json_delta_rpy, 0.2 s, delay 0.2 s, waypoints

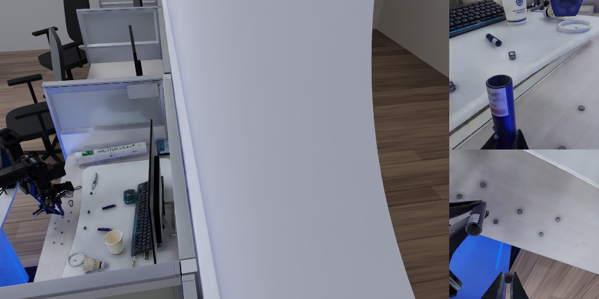R 321 -66 154, -2 1 -100, 39 -92 -2, 7. L 329 -18 74, 70 -69 -20, -71 -70 -9, 12. Camera 874 -1278 1305, 13 79 -60, 99 -16 0

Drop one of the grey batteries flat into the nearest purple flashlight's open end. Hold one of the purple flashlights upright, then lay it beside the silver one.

{"right": {"position": {"x": 7.9, "y": 28.0, "z": -0.3}, "rotation": {"roll": -0.6, "pitch": -0.2, "yaw": -0.8}, "grip": 0.00}, "left": {"position": {"x": -0.2, "y": 2.0, "z": 6.4}, "rotation": {"roll": -8.3, "pitch": -1.1, "yaw": 1.0}, "grip": 0.00}}
